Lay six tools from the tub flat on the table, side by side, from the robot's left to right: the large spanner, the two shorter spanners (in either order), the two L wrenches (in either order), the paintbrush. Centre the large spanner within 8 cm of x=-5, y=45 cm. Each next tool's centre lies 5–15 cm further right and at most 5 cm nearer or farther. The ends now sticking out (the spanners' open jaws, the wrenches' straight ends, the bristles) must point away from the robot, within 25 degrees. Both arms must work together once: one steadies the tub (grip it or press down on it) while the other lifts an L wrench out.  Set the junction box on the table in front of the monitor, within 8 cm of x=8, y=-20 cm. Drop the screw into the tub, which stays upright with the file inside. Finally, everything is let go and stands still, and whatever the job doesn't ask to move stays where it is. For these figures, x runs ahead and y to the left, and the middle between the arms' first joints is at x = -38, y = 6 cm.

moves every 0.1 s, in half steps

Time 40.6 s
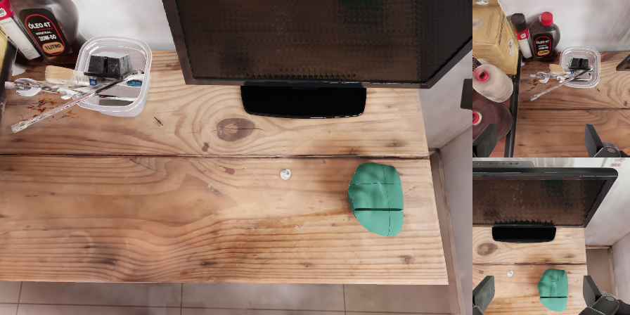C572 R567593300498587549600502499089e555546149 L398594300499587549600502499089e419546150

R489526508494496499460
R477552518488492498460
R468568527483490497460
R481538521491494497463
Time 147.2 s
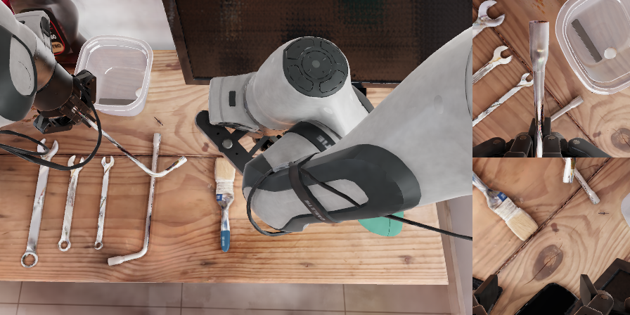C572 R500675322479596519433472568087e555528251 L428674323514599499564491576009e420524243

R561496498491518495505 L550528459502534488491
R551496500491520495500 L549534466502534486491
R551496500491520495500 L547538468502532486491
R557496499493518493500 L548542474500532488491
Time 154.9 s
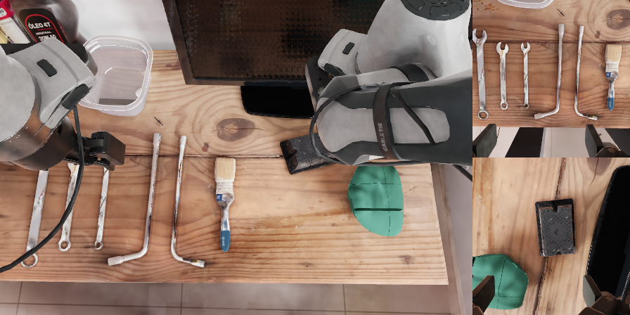C572 R547673321500600500483500599089e559523240 L441637291500600505600500500090e406522184

done
